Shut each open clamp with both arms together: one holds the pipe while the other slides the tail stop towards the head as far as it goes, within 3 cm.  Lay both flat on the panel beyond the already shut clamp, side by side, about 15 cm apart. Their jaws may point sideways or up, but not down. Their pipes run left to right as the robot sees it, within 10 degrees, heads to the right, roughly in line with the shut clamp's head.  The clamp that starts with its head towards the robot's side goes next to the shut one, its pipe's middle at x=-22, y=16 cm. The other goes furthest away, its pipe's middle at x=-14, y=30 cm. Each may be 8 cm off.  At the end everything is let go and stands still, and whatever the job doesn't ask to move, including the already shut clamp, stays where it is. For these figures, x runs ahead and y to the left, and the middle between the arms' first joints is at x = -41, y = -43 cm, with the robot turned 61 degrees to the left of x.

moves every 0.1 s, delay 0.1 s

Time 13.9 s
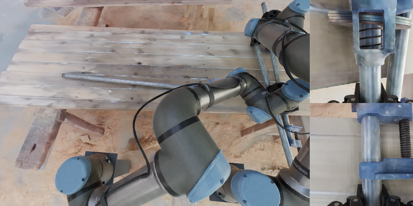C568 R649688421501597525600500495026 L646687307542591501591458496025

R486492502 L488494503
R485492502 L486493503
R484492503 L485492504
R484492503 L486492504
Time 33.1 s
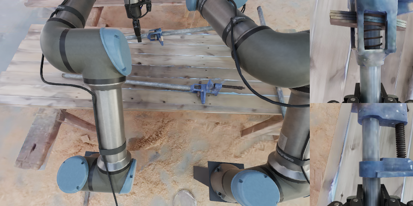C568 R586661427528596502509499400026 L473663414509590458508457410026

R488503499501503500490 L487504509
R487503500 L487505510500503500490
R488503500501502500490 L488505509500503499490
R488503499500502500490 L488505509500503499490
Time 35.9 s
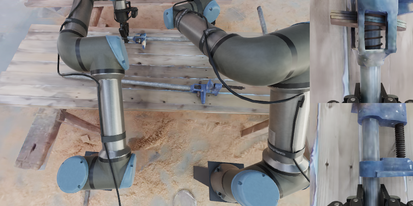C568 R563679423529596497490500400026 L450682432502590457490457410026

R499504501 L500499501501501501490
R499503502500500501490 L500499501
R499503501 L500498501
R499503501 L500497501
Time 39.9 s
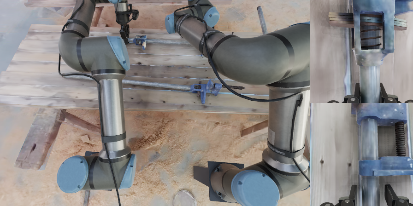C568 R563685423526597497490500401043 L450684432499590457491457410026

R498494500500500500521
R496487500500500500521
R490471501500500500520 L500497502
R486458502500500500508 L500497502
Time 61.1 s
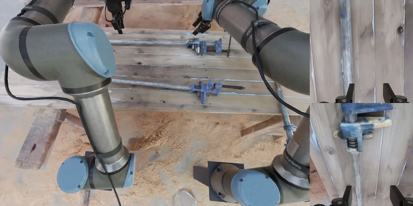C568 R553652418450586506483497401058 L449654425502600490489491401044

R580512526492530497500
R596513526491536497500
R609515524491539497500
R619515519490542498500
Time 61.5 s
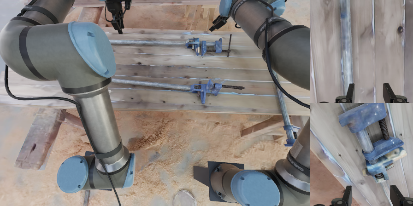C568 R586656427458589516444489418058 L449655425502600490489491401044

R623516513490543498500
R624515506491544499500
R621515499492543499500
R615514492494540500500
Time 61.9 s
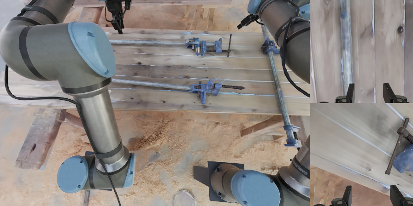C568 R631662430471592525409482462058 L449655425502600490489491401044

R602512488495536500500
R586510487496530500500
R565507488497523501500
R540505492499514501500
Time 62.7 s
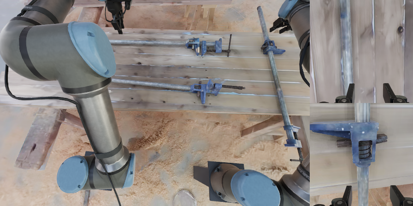C568 R668666424484594530402481506058 L449655425502600490489491401044

hold
R500503501500500500486
R501507503500500500485
R501510504500500500486
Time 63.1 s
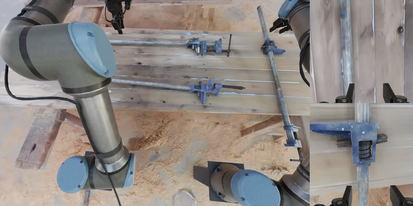C568 R668667424484594530402481506045 L449655425502600490489491401044

R501509504
R500508504
R500509504
R500511505
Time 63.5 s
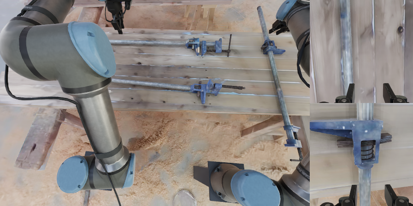C568 R668670426484594530402481506043 L449655425502600490489491401044

R501509504
R501509504
R501509504
R501511505500501500500
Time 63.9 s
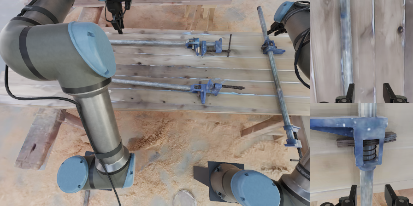C568 R669674427484594530402481506043 L449655425502600490489491401044

R500508504
R500508504
R500509504
R501511505
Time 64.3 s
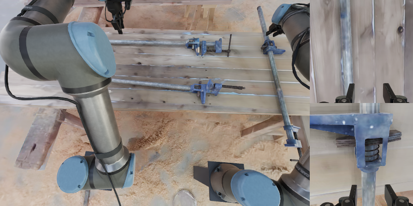C568 R669677428484594531402481507043 L449655425502600490489491401044

R500509504
R499508504
R499508503
R499509503
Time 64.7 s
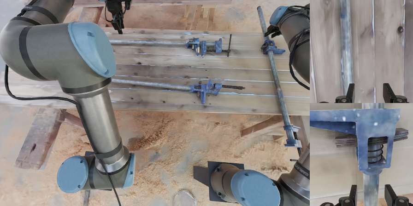C568 R669680429484594531402481507043 L449655425502600490489491401044

R499508503
R498508503
R498506502
R499505502
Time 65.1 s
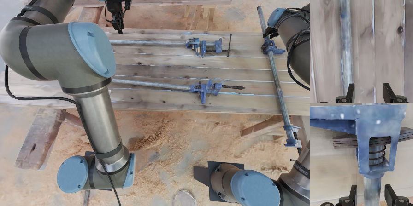C568 R668682430484594531402481507043 L449655425502600490489491401044

R499506502
R499506502
R498505502
R499504502
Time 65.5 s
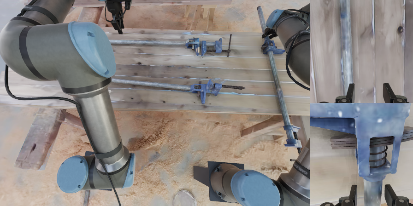C568 R668684431484594531402481507043 L449655425502600490489491401044

R499505501
R499504501
R499503501
R499504501499500500490
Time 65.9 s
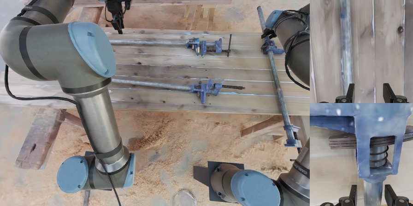C568 R668685431484594531402481507043 L449655425502600490489491401044

R499504501500500500490
R499504501500500500490
R499503501
R499503502
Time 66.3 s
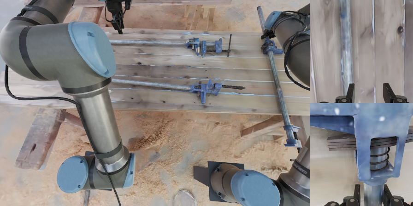C568 R668686431484594531402481507033 L449655425502600490489491401044

R499503502
R499504501
R499503501
R499503501
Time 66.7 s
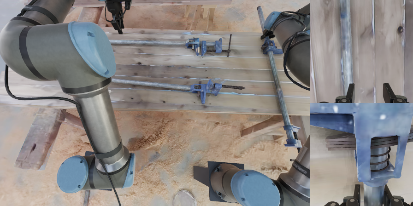C568 R668687432484594531402481507033 L449655425502600490489491401044

R499503501
R499502501500500500467
R499502501500500500467
R499502500500500500467
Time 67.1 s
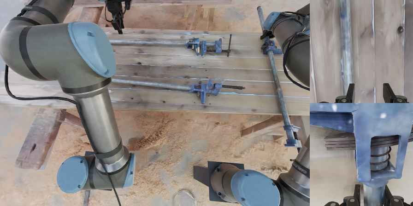C568 R668687432484594531402481507026 L449655425502600490489491401044

R500502500499501500474
R500502500499500500474
R500502499499500501474
hold
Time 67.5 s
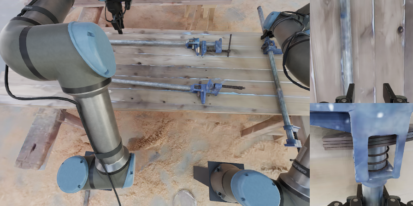C568 R668687432484594530402481507026 L449655425502600490489491401044

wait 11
R500500500
R500498500501500500490
R500494500
R500490500503500499490
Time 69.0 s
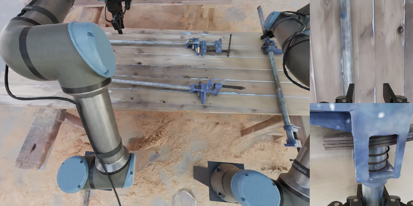C568 R667687432483594531402480507026 L449655425502600490489491401044

R499481500504500499490
R499473501506500499490
R497469502506500499490
R496469502506500499490
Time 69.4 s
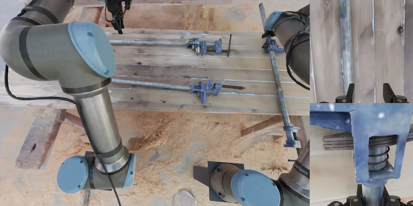C568 R667681431484592535402481506026 L449655425502600490489491401044

R493469502506499499490
R491470502507498499490
R488471501507498499490
R488472501506498498490
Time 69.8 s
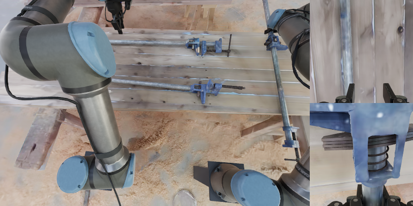C568 R664673431485590541402482503026 L449655425502600490489491401044

R485473500505498498490
R484475500505497498490
R481476500505497498490
R480478500505497498490
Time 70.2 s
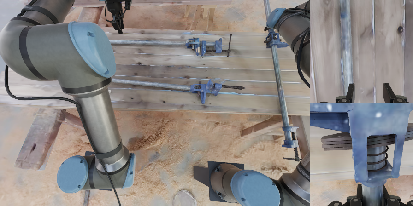C568 R659666430485588545401484500026 L449655425502600490489491401044

R481481501504497498490
R483484501504497498490
R485486501503497498490
R484487501503498498490
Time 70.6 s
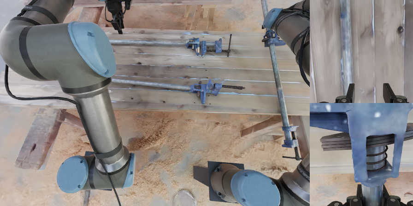C568 R653663430486587547401486496026 L449655425502600490489491401044

R484488501502498499490
R483489501502498499490
R483490500502497499490
R482491500502497498490
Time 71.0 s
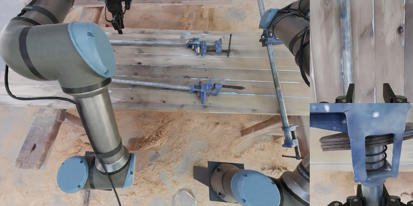C568 R647661429485587547401487493026 L449655425502600490489491401044

R483492500502497498490
R483493501502497498490
R483493501502497498490
R483493501502497498490
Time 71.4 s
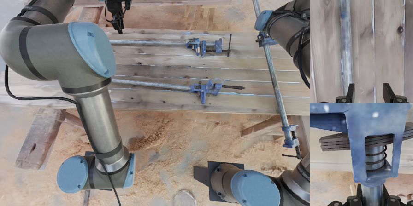C568 R641661429486587547401489489026 L449655425502600490489491401044

R483492500502498498490
R483493500501498499490
R483493500501498499490
R483493500501497499490
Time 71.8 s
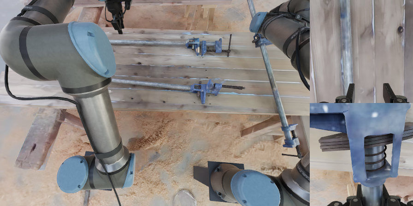C568 R635661428486587547401491487027 L449655425502600490489491401044

R483493499502497498490
R483493499502497498490
R483493499502497498490
R483493499502497498490
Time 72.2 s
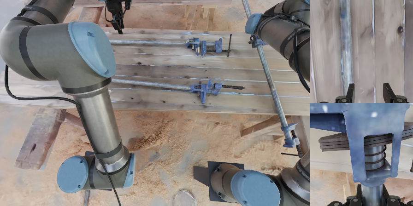C568 R630661427486587547402493483027 L449655425502600490489491401044

R483493499502497498490
R483493499502498498490
R483493499502498499490
R483493499502498499490
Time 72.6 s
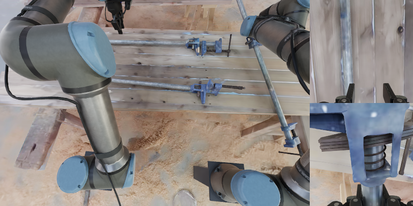C568 R624661426486587547402495480027 L449655425502600490489491401044

R483494498502497499490
R483494498502497498490
R483493498502497498490
R484493498502497498490
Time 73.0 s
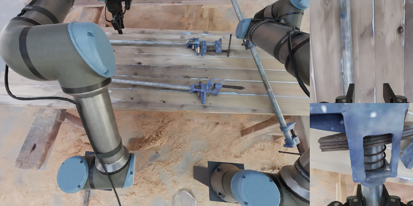C568 R618661425486587547403497477027 L449655425502600490489491401044

R483493498502497499490
R484494497502497499490
R483494497501498499490
R483494497501498498490
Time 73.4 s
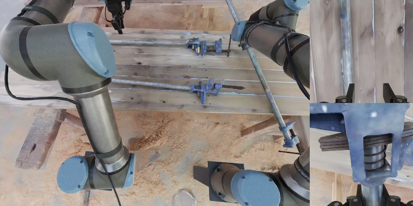C568 R612661423486587547404499474027 L449655425502600490489491401044

R483493497502498498490
R484493497502497499490
R484493497502497499490
R483494497502497499490
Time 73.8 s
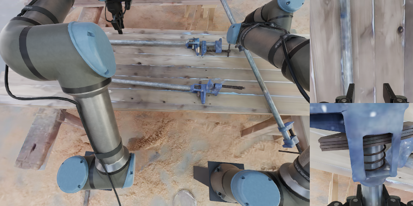C568 R607660421486587547404500471027 L449655425502600490489491401044

R483494496502497498490
R484494496502497499490
R484494496502497499490
R484494496502498499490
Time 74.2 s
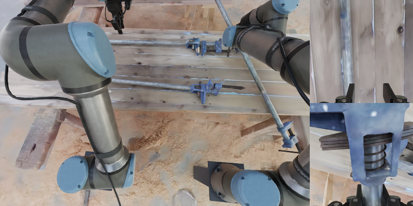C568 R601661419486587547405502468027 L449655425502600490489491401044

R483494496502498498490
R484494496502498498490
R484494496502497499490
R484493496502497499490
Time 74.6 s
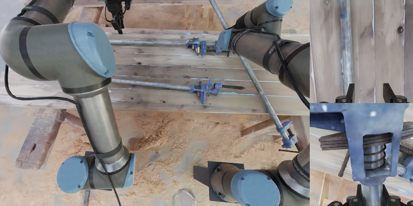C568 R596661417487587548406505465027 L449655425502600490489491401044

R484494495502497499490
R489494497
R491494498502498500490
R491494498
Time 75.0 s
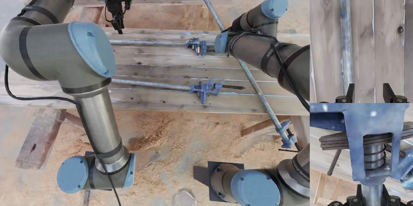C568 R592660415486587548407506463027 L449655425502600490489491401044

R488494497502498499490
R489494497
R492494499
R492494499502499500490
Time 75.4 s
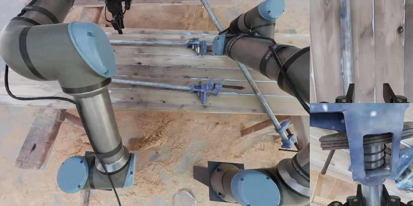C568 R588660414486587548408507461027 L449655425502600490489491401044

R493494499
R492494498502498499490
R493494499
R493495499
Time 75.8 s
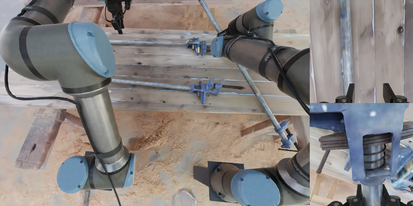C568 R586660413486586548409508460027 L449655425502600490489491401044

R494494499
R495494499502499500490
R495494500
R495495500
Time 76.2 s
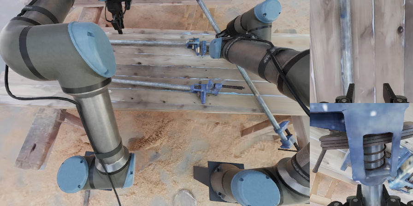C568 R585660412486586549409509459027 L449655425502600490489491401044

R496495501
R497494501
R497494501
R496494500
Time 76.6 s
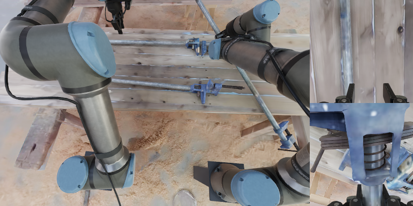C568 R584660412486586549409509459027 L449655425502600490489491401044

R496494500502499500490
R496494500
R496495501
R496495500
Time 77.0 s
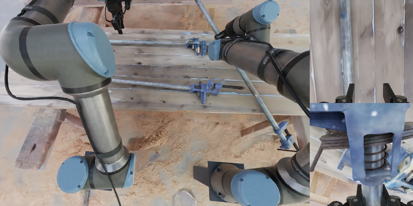C568 R583660411486586549410509458027 L449655425502600490489491401044

R496495501
R496494500
R496494500501499500490
R496494500
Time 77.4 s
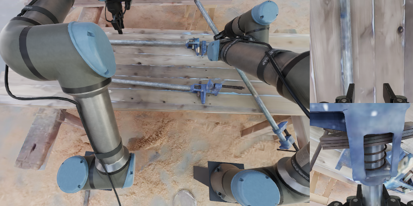C568 R582660411486586549410509458027 L449655425502600490489491401044

R497495501
R498495501
R499495502
R499495502
R499495502
R499495502
R499495502
R499495502
R499495502 L515499506502504499500
R499495502 L555495520506515495500
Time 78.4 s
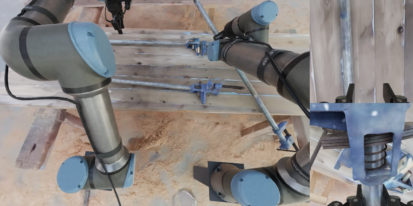C568 R582660410486586549410509458027 L450655426502600491488491401044

R499495502 L612490534512530490500
R499495502 L666483536517544486500
R499495502 L619488521512531491500
R499495502 L635484509514535490500
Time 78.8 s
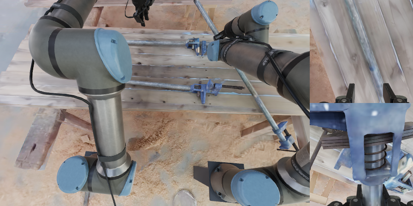C568 R582660410486586549410509458027 L497650436515599504447511416044

R499495502 L657481495516540488500
R499495502 L640483493514536489500
R499495502 L623484481513531491500
R499495502 L610483474512528492500
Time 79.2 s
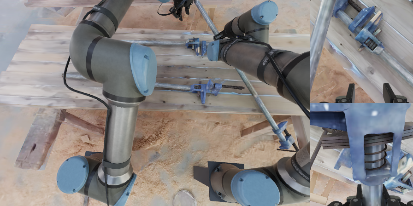C568 R582660410486586549410509458027 L540644434529595511422530445044

R499495502 L612483471512528492500
R499495502 L549493484505513496500
R499495502 L512499496501503499500
R499495502
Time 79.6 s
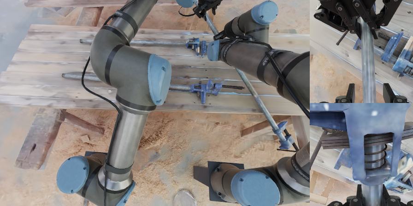C568 R582660410486586549410509458027 L568640426539591512414541469044

R499495502
R499495502
R499495502
R499495502
R499495502
R499495502
R499495502 L503506501
R499495502 L504512501500499500500
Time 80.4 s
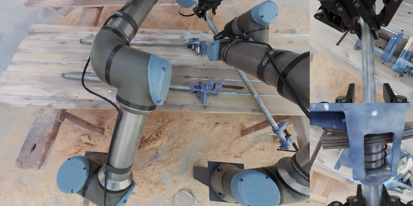C568 R582660410486586549410509458027 L568640426539591512414541468044

R499495502 L505515502
R499495502 L505514501500498500500
R499495502 L505514502
R499495502 L504513501500498500500
